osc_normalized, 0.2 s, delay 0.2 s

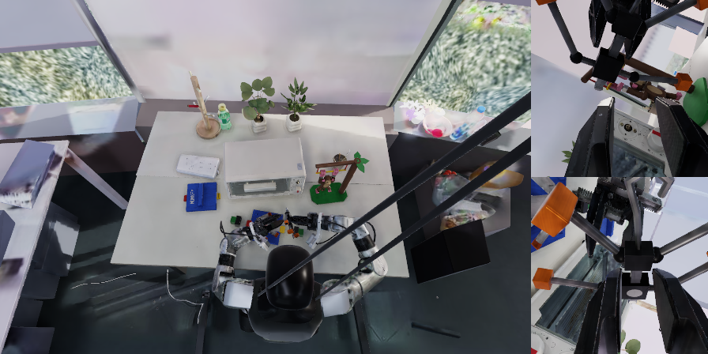R 262 -18 185, 14 94 -30, -19 32 93, 19. L 272 21 149, 41 -87 27, -21 -38 -90, 25. Camera -84 47 1137, 47 3 -88, 5 -100 -1

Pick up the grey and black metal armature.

[0.000, 0.000, 0.000, 0.000, 0.000, 0.000, 1.00, 0.035, 0.000, 0.046, 0.041, -0.185, 0.087, 0.36]
